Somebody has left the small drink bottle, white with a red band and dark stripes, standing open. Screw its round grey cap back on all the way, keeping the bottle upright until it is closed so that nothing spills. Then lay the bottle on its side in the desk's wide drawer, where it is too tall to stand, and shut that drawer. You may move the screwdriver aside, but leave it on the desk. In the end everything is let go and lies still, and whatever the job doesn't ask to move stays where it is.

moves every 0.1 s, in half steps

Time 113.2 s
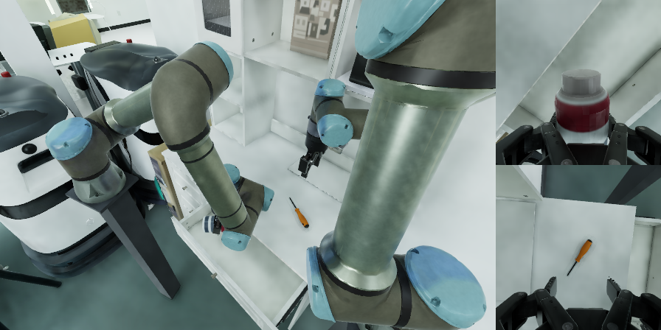C544 R556653398499600500435499424075 L469712378480598501493500400064

L494504500
L496502501
hold
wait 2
L496514500
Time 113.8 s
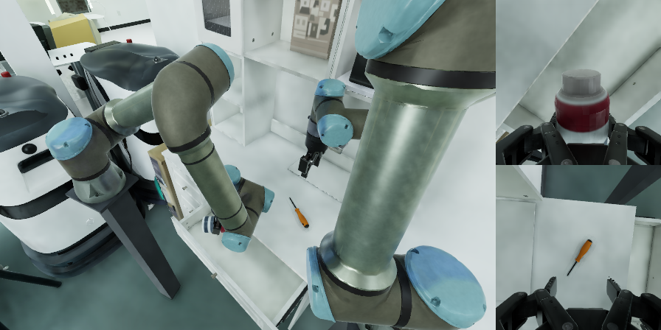C544 R556653398499600500435499424075 L469713378479598502492500400064

L497524499
L497532499
L499526498
L499526498
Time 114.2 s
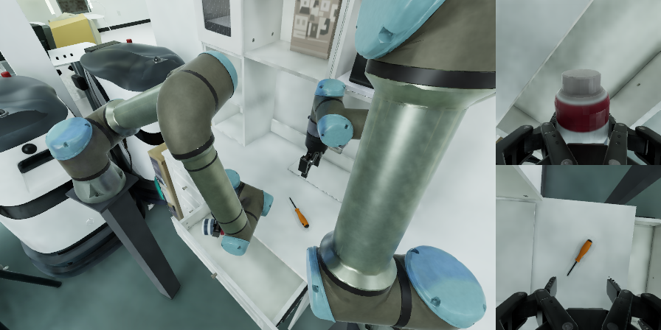C544 R556653398499600500435499424075 L468717377479598502492500400064

L501528497
L499532498
L499534498
L500532500
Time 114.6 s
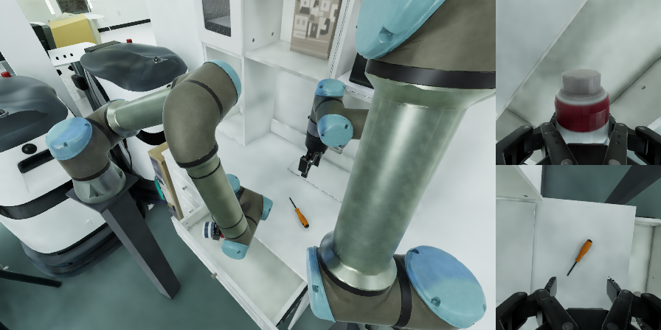C544 R556653398499600500435499424075 L468723377479598502492500400064

L500534500
L500532500
L500524500
L500522500
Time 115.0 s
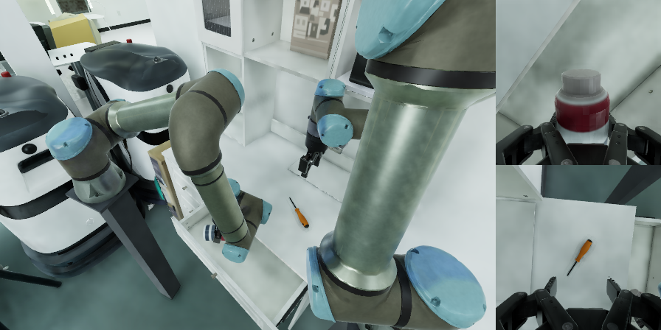C544 R556653398499600500435499424075 L468728377479598502492500400064

L500526500
L500532500
L502530499
L500528500
